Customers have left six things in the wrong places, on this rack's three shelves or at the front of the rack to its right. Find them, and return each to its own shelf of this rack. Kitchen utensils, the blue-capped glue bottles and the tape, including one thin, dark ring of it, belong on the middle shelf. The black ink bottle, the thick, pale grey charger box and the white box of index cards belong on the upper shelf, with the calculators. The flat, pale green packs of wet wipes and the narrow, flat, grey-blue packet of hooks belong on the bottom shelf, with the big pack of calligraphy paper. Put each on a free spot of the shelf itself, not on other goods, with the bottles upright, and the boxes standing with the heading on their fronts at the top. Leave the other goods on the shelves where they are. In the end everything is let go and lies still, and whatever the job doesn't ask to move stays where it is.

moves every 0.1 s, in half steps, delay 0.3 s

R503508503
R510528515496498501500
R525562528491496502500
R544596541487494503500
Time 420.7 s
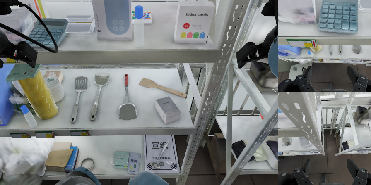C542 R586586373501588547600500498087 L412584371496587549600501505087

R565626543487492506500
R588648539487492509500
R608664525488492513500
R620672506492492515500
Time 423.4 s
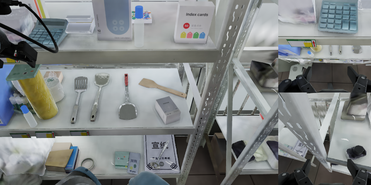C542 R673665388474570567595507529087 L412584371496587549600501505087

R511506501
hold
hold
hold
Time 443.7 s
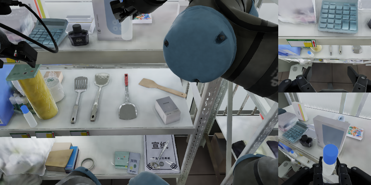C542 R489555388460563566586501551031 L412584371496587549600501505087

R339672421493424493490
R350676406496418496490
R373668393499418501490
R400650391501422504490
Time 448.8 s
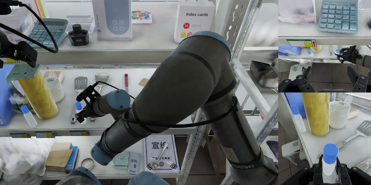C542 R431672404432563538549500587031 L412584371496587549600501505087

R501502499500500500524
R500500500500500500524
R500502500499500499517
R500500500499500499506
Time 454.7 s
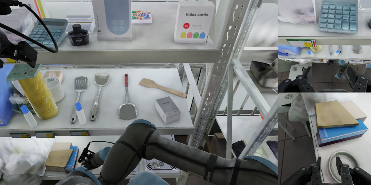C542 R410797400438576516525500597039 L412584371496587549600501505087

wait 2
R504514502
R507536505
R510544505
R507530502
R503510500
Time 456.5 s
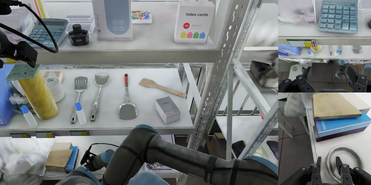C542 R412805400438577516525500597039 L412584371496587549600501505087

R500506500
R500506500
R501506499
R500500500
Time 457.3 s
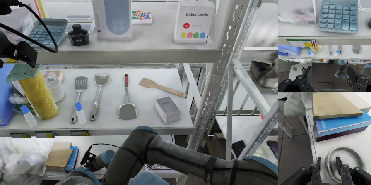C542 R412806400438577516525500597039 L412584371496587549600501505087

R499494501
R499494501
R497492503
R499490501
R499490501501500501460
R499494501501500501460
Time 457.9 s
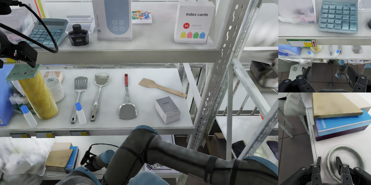C542 R412806400438577516525500597039 L412584371496587549600501505087

R499496501501500501461
R500500500500500500476
R500500500500500500491
R500500500500500500494
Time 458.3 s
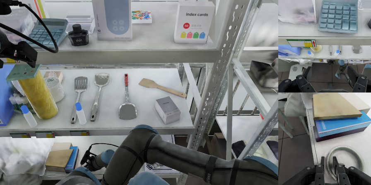C542 R412804400437576516525500597009 L412584371496587549600501505087

R500500500500500500494
R500500500500500500494
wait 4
R504478496
R507458493
R518430481
R523416474501502501494
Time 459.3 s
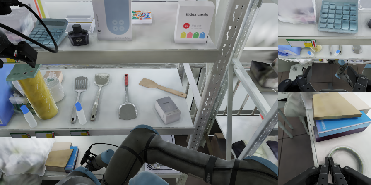C542 R412804400438576516525500597006 L412584371496587549600501505087

R533396462
R536384460503504503494
R539378457
R539378454501504504494
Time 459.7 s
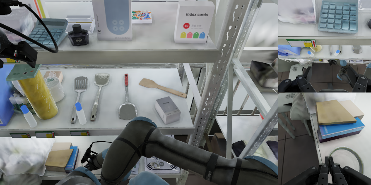C542 R417791396438576517526499597006 L412584371496587549600501505087

R539376454500504503494
R541376453
R541376456501504501494
R541376456
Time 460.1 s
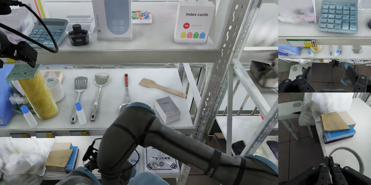C542 R425769388437575519528499596006 L412584371496587549600501505087

R541376456503504503494
R541376456503504503494
R542378454
R500500500500500500494
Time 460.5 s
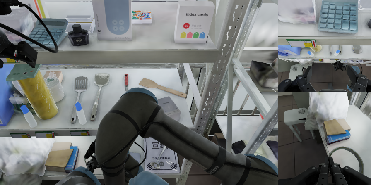C542 R433747380437575521530499596006 L412584371496587549600501505087

R500500500500500500494
R494506500
R499516499
hold
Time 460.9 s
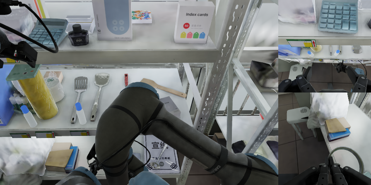C542 R436745377438576520530499595006 L412584371496587549600501505087

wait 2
R510500478499492499494
R538498423493474495494
R573488357488450495494
R599470316483436496494
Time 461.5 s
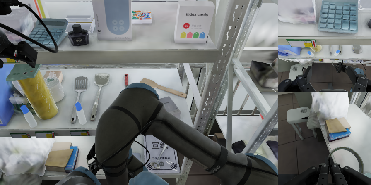C542 R437747376439577519529499596006 L412584371496587549600501505087

R600458323484438501494
R574462373489456502494
R536478438496480501494
R507492483
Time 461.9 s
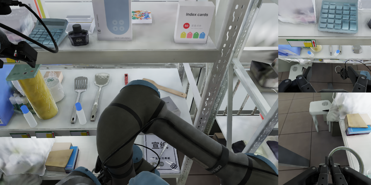C542 R452744348439579491495508600006 L412584371496587549600501505087

R497496500
hold
hold
hold
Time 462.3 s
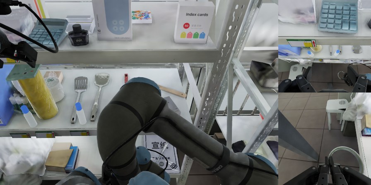C542 R457741340440578484487510599006 L412584371496587549600501505087

R494488508
R482456524507504505494
R469408549515508508494
R459358571525514513494
R458316583527516516494
R467286589532520517494
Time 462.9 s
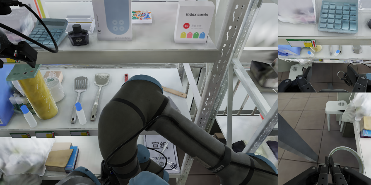C542 R454735344438577488489506599006 L412584371496587549600501505087

R484268587531522520494
R504262582533526522494
R523270571530524522494
R538290560527524519494
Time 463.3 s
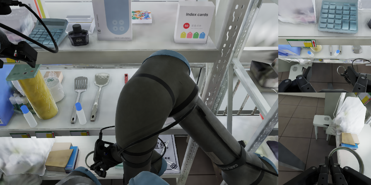C542 R448698359430571510500487599006 L412584371496587549600501505087

R543322545523520517494
R542364532518518514494
R529416517511512509494
R514464506504506504494
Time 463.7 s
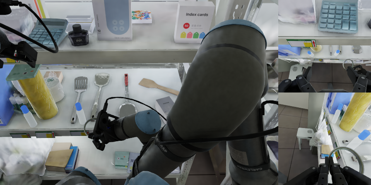C542 R453660370425558532517471594006 L412584371496587549600501505087

R503494500
hold
hold
hold
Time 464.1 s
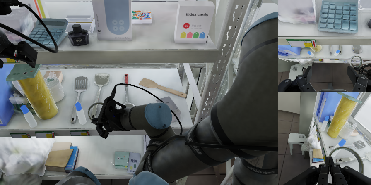C542 R457649373424553539524467591006 L412584371496587549600501505087

R496506514497504500494
R484520551489514497494
R470540604478528496494
R464562658468544494494
R472578691462554494494
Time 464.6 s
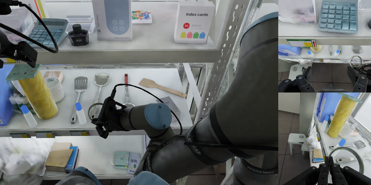C542 R456650375426554539526469592006 L412584371496587549600501505087

R487586707459560493494
R505588704461560495494
R520582688466556495494
R528568652473546497494
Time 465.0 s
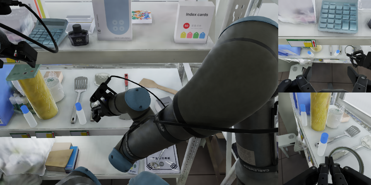C542 R450663406441566546552487585006 L412584371496587549600501505087

R524544596485530498494
R513522545492514500494
R505506512
hold
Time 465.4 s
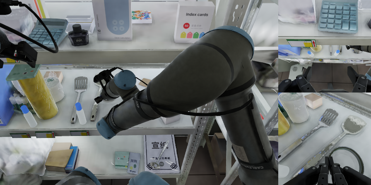C542 R454676434457576549575500567006 L412584371496587549600501505087

hold
hold
R503518500
R507550502
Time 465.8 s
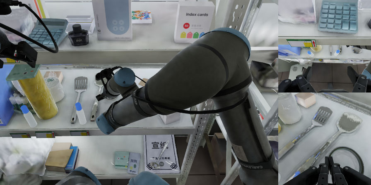C542 R455676436458577548576500566006 L412584371496587549600501505087

R508564500
R508544500
R504514499
hold
hold
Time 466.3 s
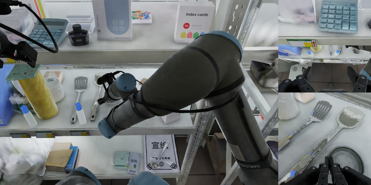C542 R456684436458577548576500565006 L412584371496587549600501505087

hold
R500498500500500500519
R500498500500500500519
R500498500500500500519
R500498500500500500509
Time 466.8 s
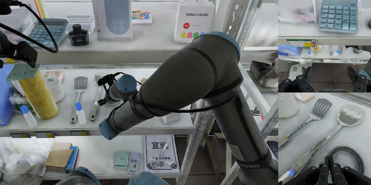C542 R456685436458577548576500565006 L412584371496587549600501505087

hold
hold
R500482500
R500466500
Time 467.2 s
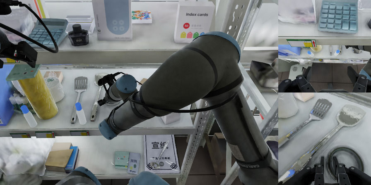C542 R456684436458577548576500565025 L412584371496587549600501505087

R510442496506502500540
R523434493510504502540
R551430482519508507540
R569432476528512510540
R584436471533514513538
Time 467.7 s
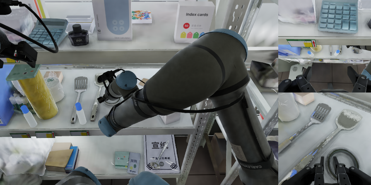C542 R458676435458575551576499564037 L412584371496587549600501505087

R584434471535516512527
R577440472529514512515
R570444473526512509500
R541466485515506505500
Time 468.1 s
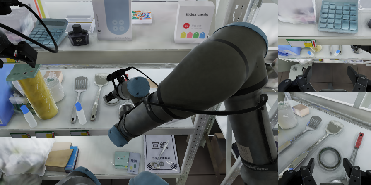C542 R472664431458562567582493557084 L412584371496587549600501505087

R517486493507502502500
hold
hold
hold
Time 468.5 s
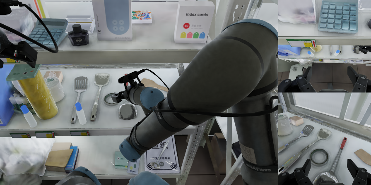C542 R481657428460552576585490552087 L412584371496587549600501505087

R522506504496502498500
R585520508483508493500
R667538504467516487500
R730550485451522484500
R746552458447524488500
R716546439451524493500
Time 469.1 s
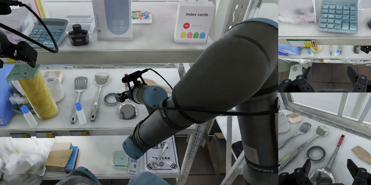C542 R494661428465560572586491549087 L412584371496587549600501505087

R646532445466518498500
R567516470483510499500
R519504491
hold
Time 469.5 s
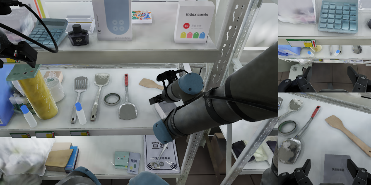C542 R532669420478581554592499538087 L412584371496587549600501505087

hold
hold
hold
R497522508495500497500
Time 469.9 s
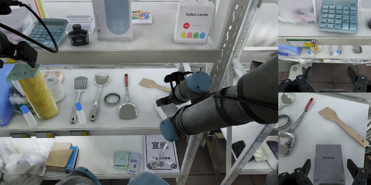C542 R535670419479582553593500537087 L412584371496587549600501505087

R493562522482502492500
R493582525475502490500
R496556517482502495500
R500520503494500500500
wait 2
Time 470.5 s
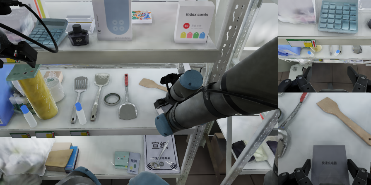C542 R534680422483588544593500536087 L412584371496587549600501505087

R501504499
R501504499
hold
hold
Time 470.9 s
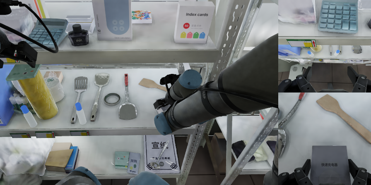C542 R533680422483588544593500536087 L412584371496587549600501505087

R500500500500500500460
R500500500500500500460
R500500500500500500460
R500500500499500499460
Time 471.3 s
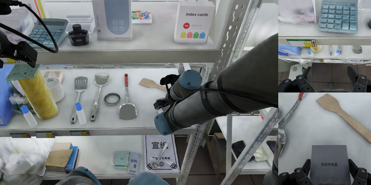C542 R534680422483588544593500536086 L412584371496587549600501505087

R500500500499500499460
R500500500499500499460
R500500500500500500460
hold
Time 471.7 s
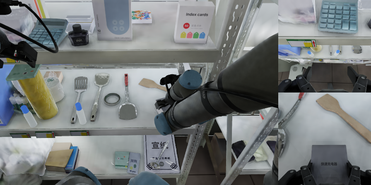C542 R534680422483588543593500536071 L412584371496587549600501505087

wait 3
R500488494507500502490
R499476490512500505490
R493458471515502508490
R485446459515504511490
R475438436509506513490
